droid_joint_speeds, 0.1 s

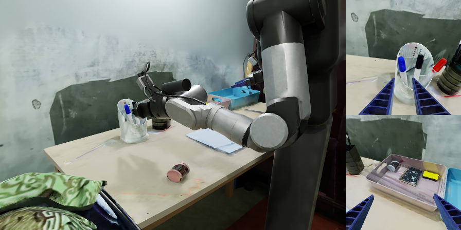R joints 43 -54 -7 -133 -23 3 -65, 331 -327 173, 92 23 -32, 24 -97 -3, 103. L joints 7 17 2 -119 32 28 95, 472 238 162, 95 -20 -23, -17 -97 15, 33. Camera -187 873 435, 58 -75 -32, -80 -60 -1

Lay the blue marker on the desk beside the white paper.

[0.00, 0.00, 0.00, 0.00, 0.00, 0.00, 0.00, 0.00, -0.02, 0.30, -0.19, 0.36, 0.40, -0.60, 0.12, 0.69]
